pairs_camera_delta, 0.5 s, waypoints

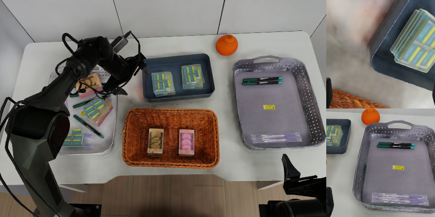R 332 112 568, -1 -61 79, 99 -9 -6, 100. L -96 -90 846, 36 29 89, 74 -67 -8, 90. Camera 864, -6 -40 -92

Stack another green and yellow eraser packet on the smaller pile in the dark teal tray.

R: position x=+0 y=+0 z=+0 | L: position x=-68 y=+26 z=-10 rotation rx=+13.9 ry=+7.5 rz=+33.0 grip=+1
